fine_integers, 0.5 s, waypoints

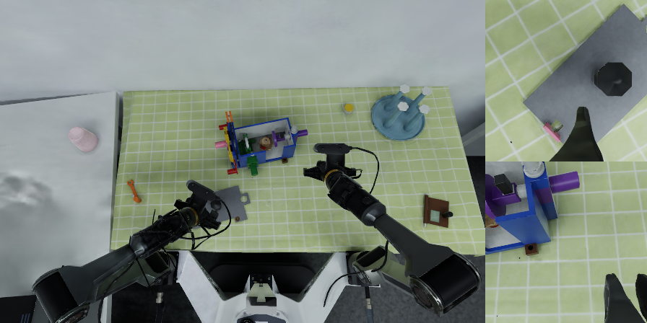R 287 -197 128, 56 1 -83, -1 -100 -2, 16. L 160 161 94, 33 -19 -92, -49 -87 0, 53. Camera -4 -1 999, 33 5 -94, 0 -100 -6
28725,-19684,12828,-29835,240,-9228,1564,16029,16133,9408,28921,-7491,5728,5313

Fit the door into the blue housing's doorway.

28526,-21484,12628,-29518,1543,-9052,1662,15968,16073,9421,28917,-7482,5759,5415
